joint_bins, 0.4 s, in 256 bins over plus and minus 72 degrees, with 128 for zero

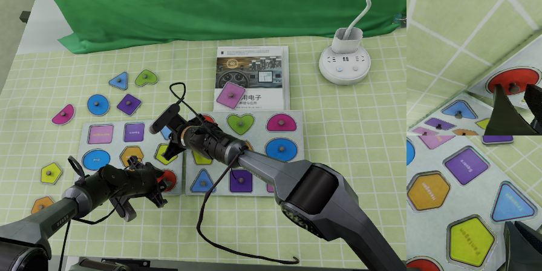R joints 54 138 -107 -2 24 1, 366 193 26, 38 51 -77, 80 -59 0, 4. L joints -7 81 -25 -44 20 -95, 239 213 24, 32 -32 -89, 78 63 5, 30. Camera 1 -5 837, 41 13 -90, 6 -99 -12

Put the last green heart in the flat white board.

128 128 127 129 129 127 11 131 121 123 150 141 117 82
